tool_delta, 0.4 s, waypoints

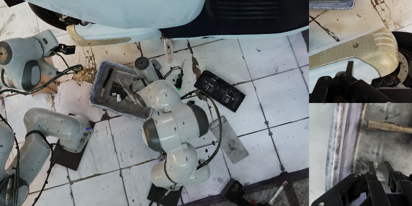R -62 1317 319, 6 100 -2, -100 6 8, 20. L -425 944 403, 17 88 45, -95 2 32, 88. Camera 1338, -3 99 14, 100 3 0

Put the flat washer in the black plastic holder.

R500502479500500500501
